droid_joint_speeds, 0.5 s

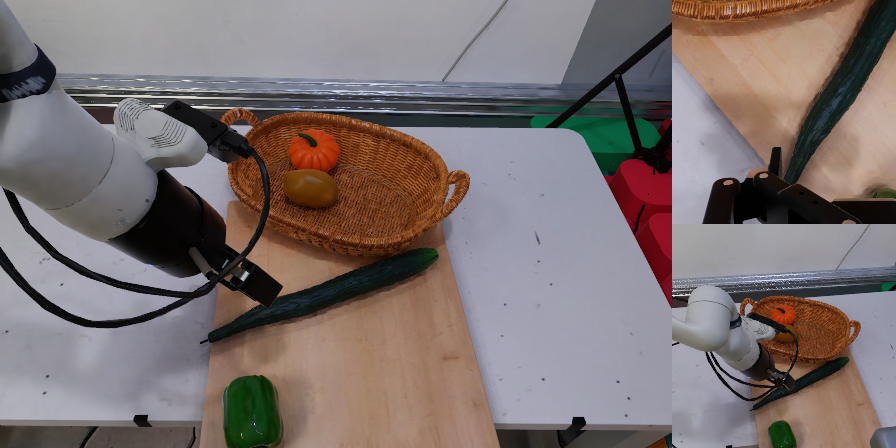R joints 82 57 145 -125 -52 -62 64, 371 44 158, 35 -9 -93, -12 -99 6, 88. Camera 149 -203 627, 57 31 -76, 49 -87 1

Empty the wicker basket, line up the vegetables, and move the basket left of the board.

[0.02, 0.36, -0.03, 0.10, 0.37, 0.01, 0.56, 0.00]
